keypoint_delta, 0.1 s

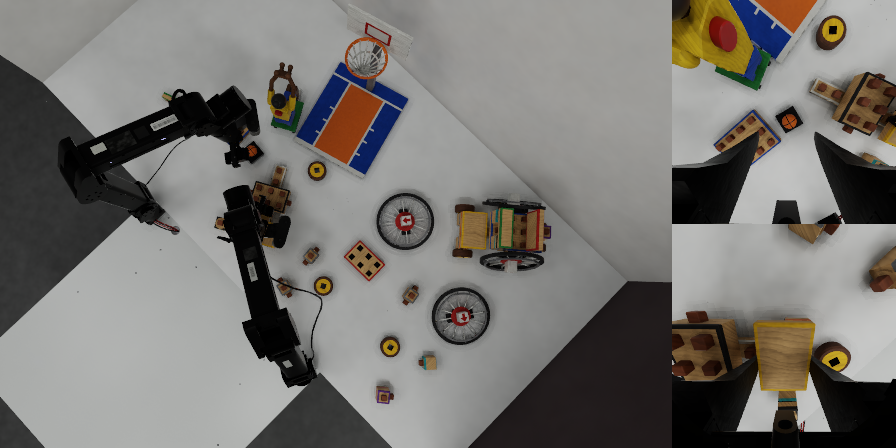R -204 1193 108, -1 100 1, -28 0 -96, 63. L -232 1122 336, 23 97 5, 15 1 -99, 69. Camera 1233, 0 99 11, 100 0 0

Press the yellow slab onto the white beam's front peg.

R498502501487500460510500540 L500500500499500505500500496
